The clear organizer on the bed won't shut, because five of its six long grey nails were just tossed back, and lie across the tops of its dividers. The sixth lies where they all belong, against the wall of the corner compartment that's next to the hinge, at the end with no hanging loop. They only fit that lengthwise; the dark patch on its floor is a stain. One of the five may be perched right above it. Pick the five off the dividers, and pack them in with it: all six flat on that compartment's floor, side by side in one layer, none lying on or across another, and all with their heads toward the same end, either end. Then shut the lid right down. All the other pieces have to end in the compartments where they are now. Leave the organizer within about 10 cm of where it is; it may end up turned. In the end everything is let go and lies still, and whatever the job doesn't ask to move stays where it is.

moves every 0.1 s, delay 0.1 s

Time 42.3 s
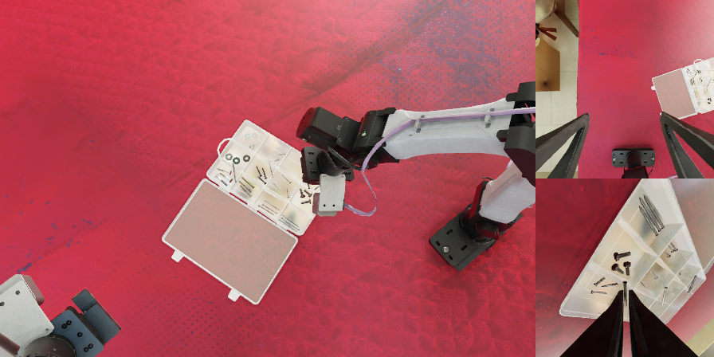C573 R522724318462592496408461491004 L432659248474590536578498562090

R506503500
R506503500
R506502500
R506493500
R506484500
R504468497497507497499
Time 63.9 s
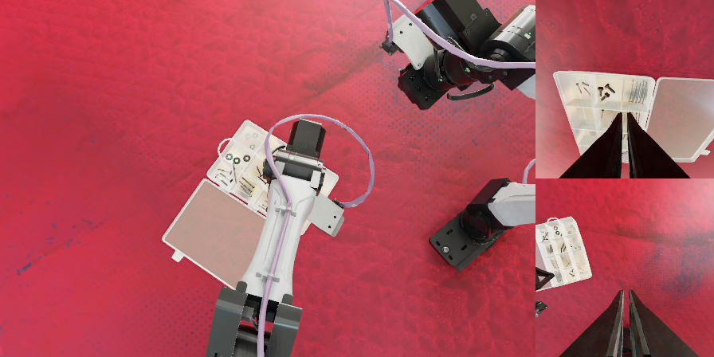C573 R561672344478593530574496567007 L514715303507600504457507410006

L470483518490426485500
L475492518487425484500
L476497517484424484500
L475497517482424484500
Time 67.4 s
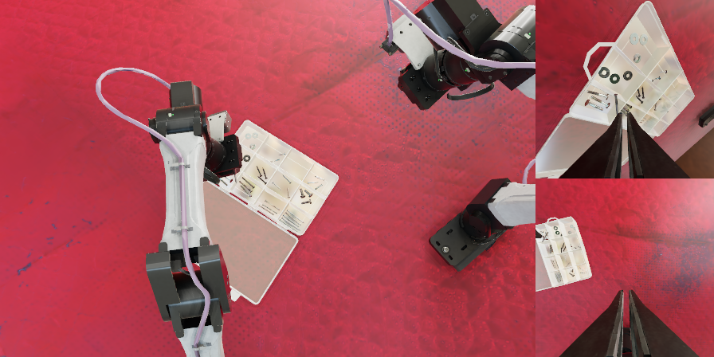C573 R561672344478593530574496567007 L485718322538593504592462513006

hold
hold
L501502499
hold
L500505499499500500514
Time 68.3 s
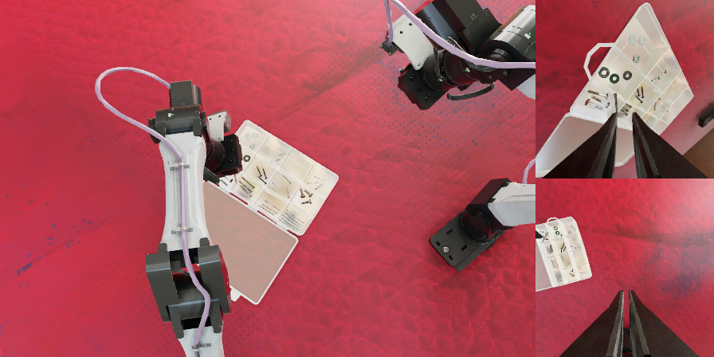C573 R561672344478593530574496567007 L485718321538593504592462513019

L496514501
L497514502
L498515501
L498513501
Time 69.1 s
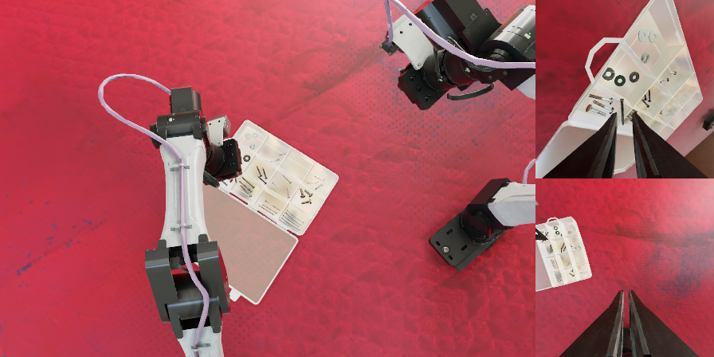C573 R561672344478593530574496567007 L485722321538593504592462513019

L499507500
L499506500
L499504500
L500504500
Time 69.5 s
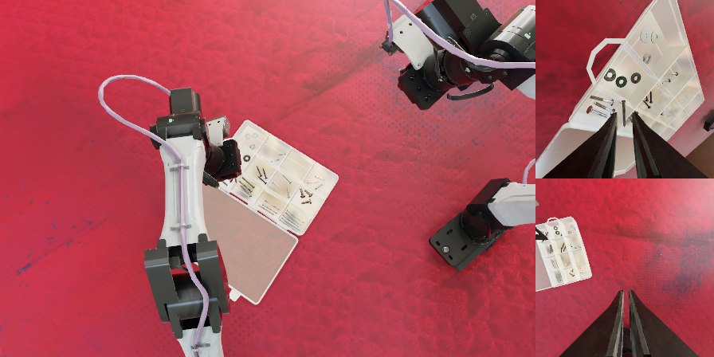C573 R561672344478593530574496567007 L484723321538593504592462513019

L500504499
L500504499
L500503499
L500502499
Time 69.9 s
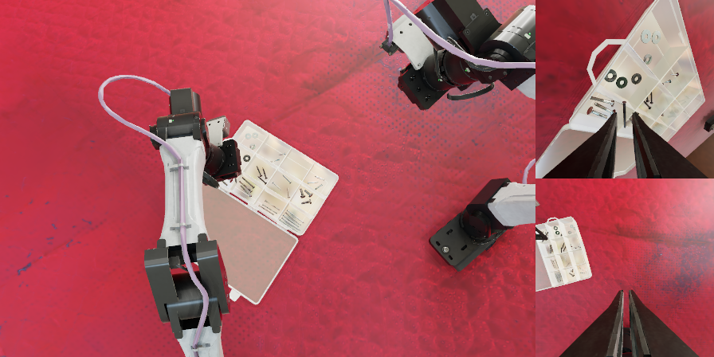C573 R561672344478593530574496567007 L484723321538593504592462513019

L500502499
L500502499
L500502499
L500502499
L500502499
L500502499
L500502499
L500502499
L500502499
L500502499
hold
L500502499
hold
L500503500
L499505500499499500500
L499505500
L499504500
L499503500
L499502500
L500502500
L500502501
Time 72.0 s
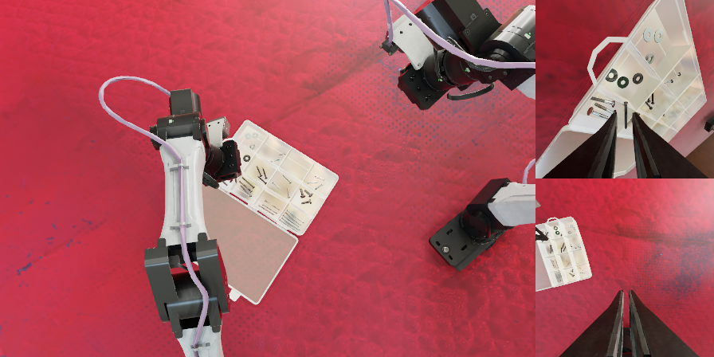C573 R561672344478593530574496567007 L484724321538593504592462514019

hold
hold
hold
hold
L500500501500500500481
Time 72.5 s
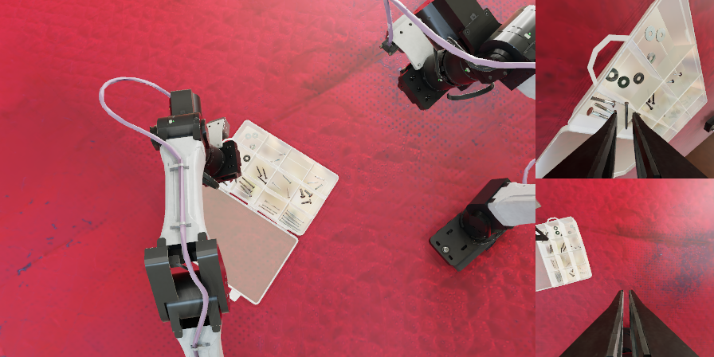C573 R561672344478593530574496567007 L484724321538593504591462515019

L500500501500500500481
L497502500500500502494
L496503499
L498502499
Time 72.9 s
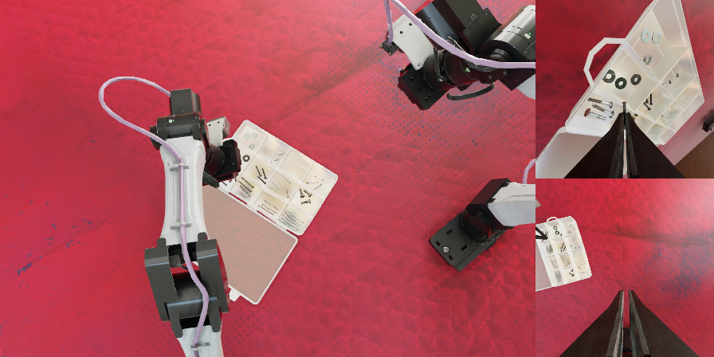C573 R561672344478593530574496567007 L485724322538592504591461514002

hold
L500491499
L499481499
L511468492498493502498
L525456485497485504498
L550461468495469507498
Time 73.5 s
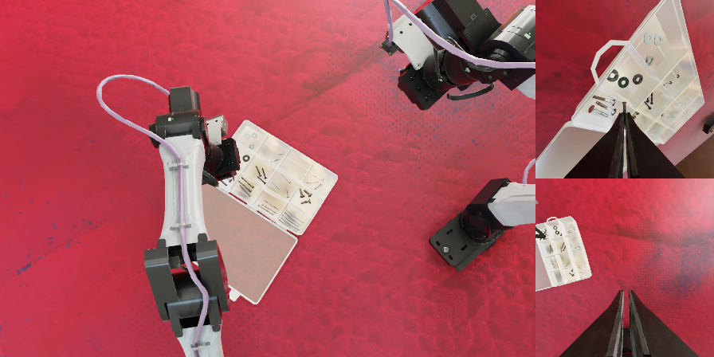C573 R561672344478593530574496567007 L483723322536593504592464516002

L572459462498456511498
L584465461502446513499
L582472471507439514498
L552493488509448509498
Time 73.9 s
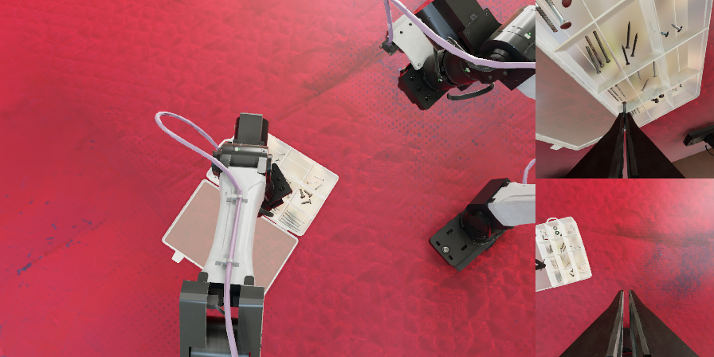C573 R561672344478593530574496567007 L503718304524597500586479547002

L525509500509460505498
L501513511508473502498
L496508513507484501498
L500500512507492499498
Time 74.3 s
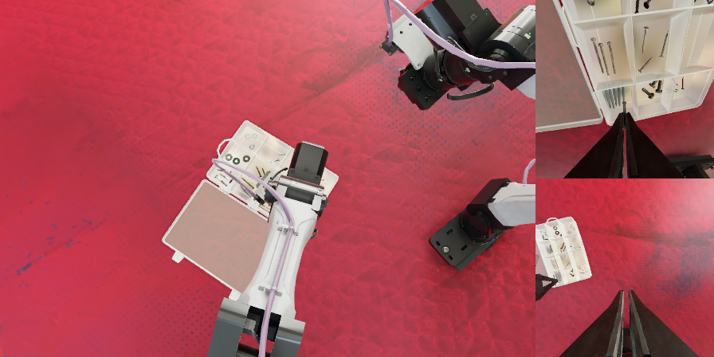C573 R561672344478593530574496567007 L518722297511599510562485577002

L501498507505496499498
L500498503503497499498
L500496502
L500495501
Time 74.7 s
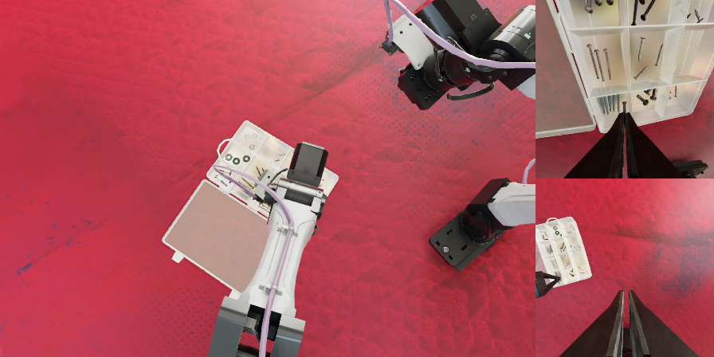C573 R561672344478593530574496567007 L518723299511598514559482579002

L500495500
L500494500
L500494501
L501494501
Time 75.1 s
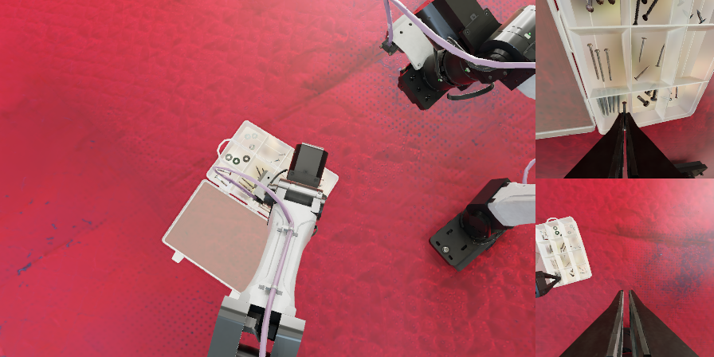C573 R561672344478593530574496567007 L518723299511598514558482580002

L500494501
L500494501
L500494501
L501495502
L501497501
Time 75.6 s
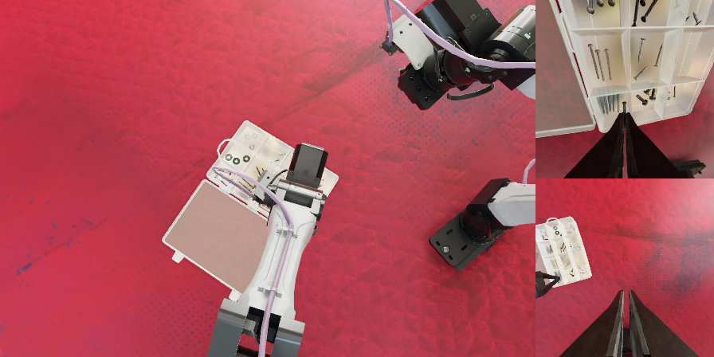C573 R561672344478593530574496567007 L518722300511598515557481580002

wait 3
L500501500499500500498
L499503500
L499507499498500501498
L499510499497500501498
L499511499497500501498
L499514500497500501498
L499517500497500501498
L499519501496500501498
L499520501496500501498
L500521501496500501498
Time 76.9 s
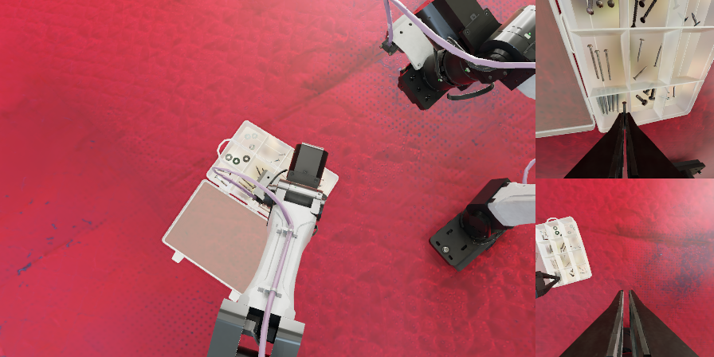C573 R561672344478593530574496567007 L518723300511598515557481580002

L500516502
L500514502
L500512502
L500512502
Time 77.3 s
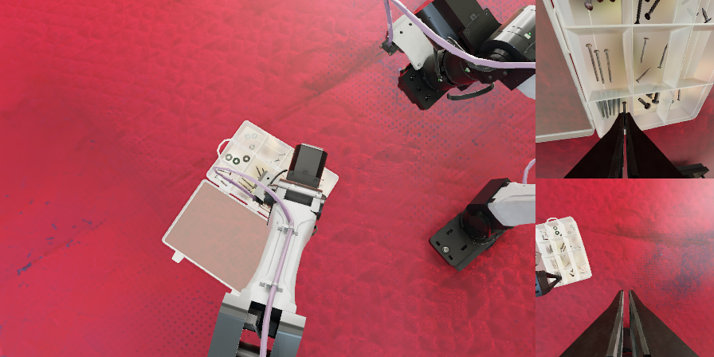C573 R561672344478593530574496567007 L518725300511598514557482580002

L500512501
L500512501
L500510501
L500506501
hold
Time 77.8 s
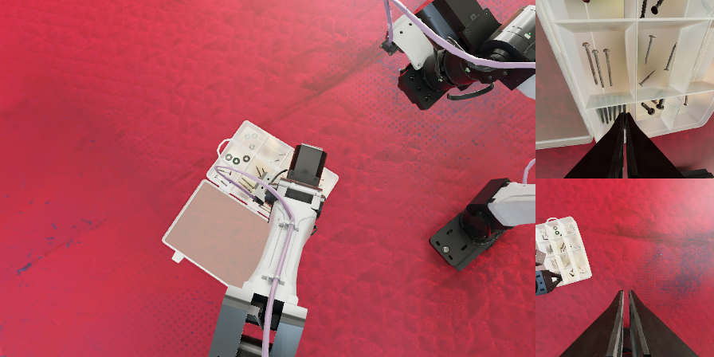C573 R561672344478593530574496567007 L517728300510599512557484580002

hold
hold
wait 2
L500500499500500500514
L500500499500500500506
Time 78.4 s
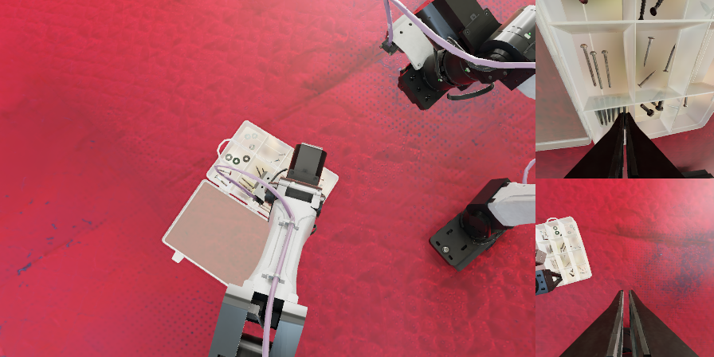C573 R561672344478593530574496567006 L517728300510599512557484580003

hold
hold
hold
hold
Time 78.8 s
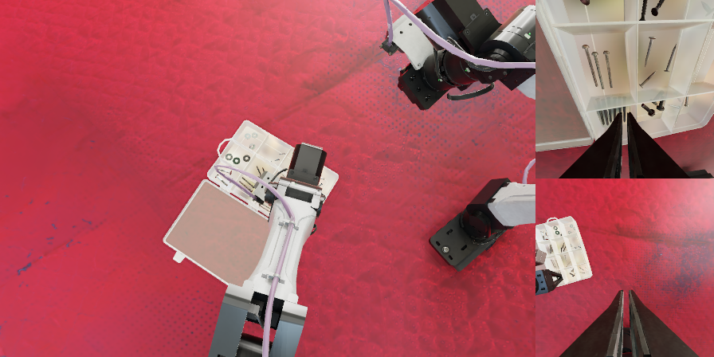C573 R561672344478593530574496567006 L517728300510599513557484580006

hold
L500491499
L500482499
L498467494
L496453490
L494452484
L492457481
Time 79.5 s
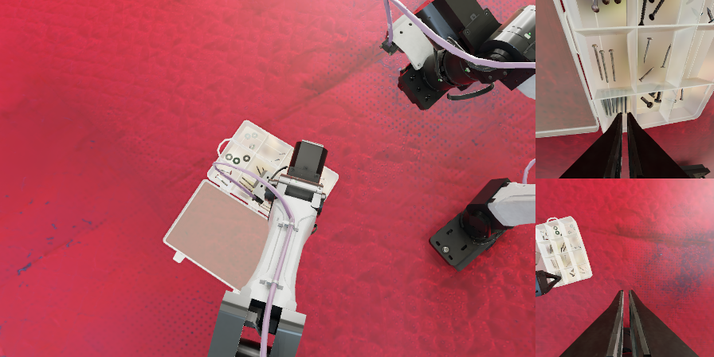C573 R561672344478593530574496567006 L517722299510599511557485581006

L493472484
L494487487
L496496490
L497498491
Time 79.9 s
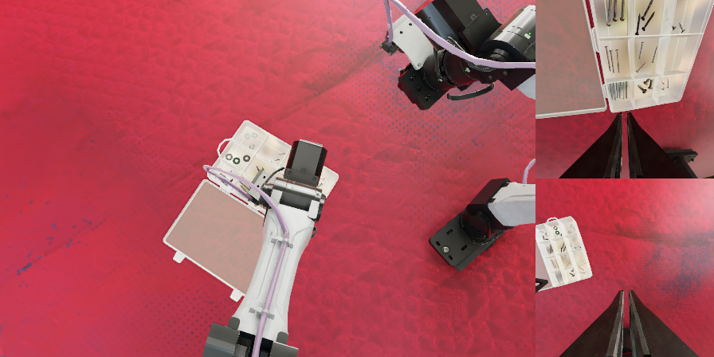C573 R561672344478593530574496567006 L516713297510598514557483580006

L497497493
L498497493
L498496495
L499495497
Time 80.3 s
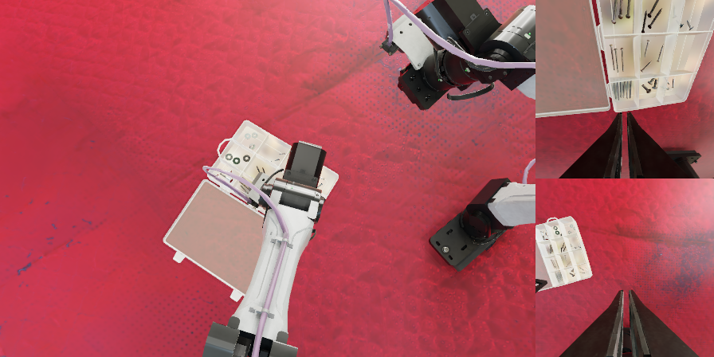C573 R561672344478593530574496567006 L515714295510599512557485581006

L500495499
L500497500
hold
hold
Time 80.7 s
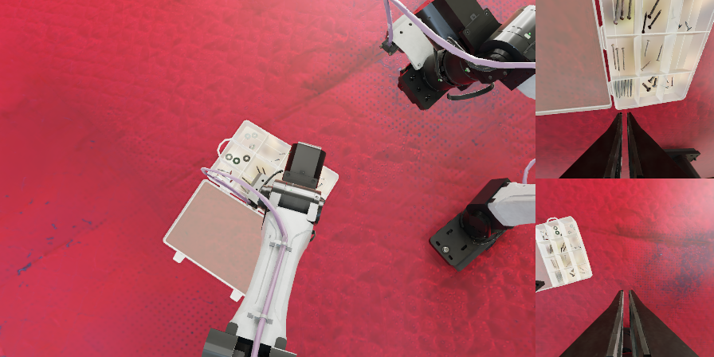C573 R561672344478593530574496567006 L515713295510599513557484581006

hold
L492500490503500498530
L485500479505499497530
L471496462510498493516
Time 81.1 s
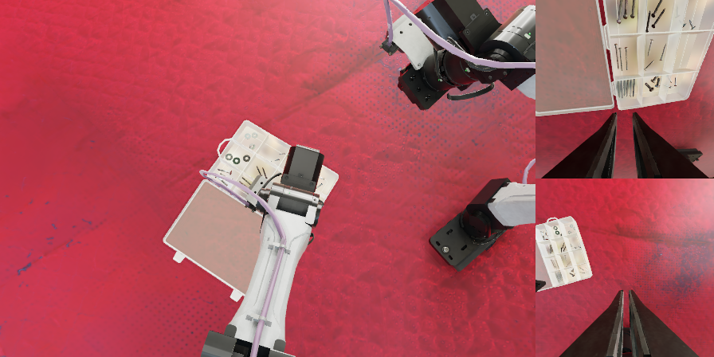C573 R561672344478593530574496567006 L513714291510599512557485581027

L464491457517498490500
L460490453520499488500
L461490456522500487500
L465494461522502488500
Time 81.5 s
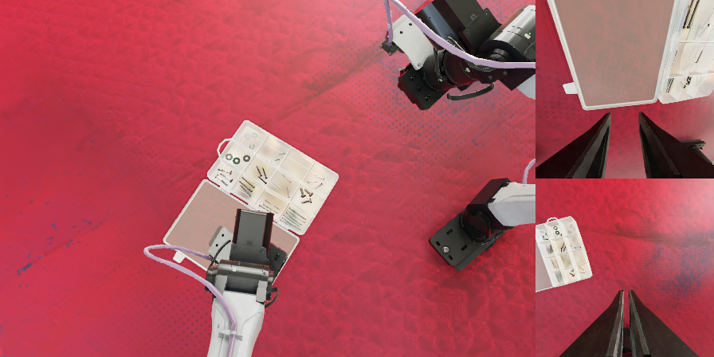C573 R561672344478593530574496567006 L498713270516596523550473582035

L468499462520503488500
L482509479515505492500
L495518495510508495500
L505519508506509497500
